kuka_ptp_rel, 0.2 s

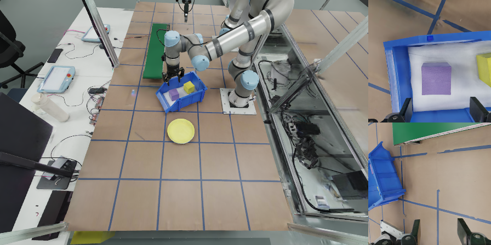R joints 69 -102 115 -87 -53 -28, 416 -216 290, 1 65 -76, 0 -76 -65, 50. L joints -74 -93 -112 -65 90 83, 496 369 188, 0 -1 -100, -91 -41 0, 74. Camera 455 1073 917, -4 -48 -88, -100 0 4

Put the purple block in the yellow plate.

R: GRIP(49.9)
L: PTP_REL {A1 -0.06, A2 -0.95, A3 -1.33, A4 2.33, A5 0.01, A6 -0.05}
L: GRIP(74.0)
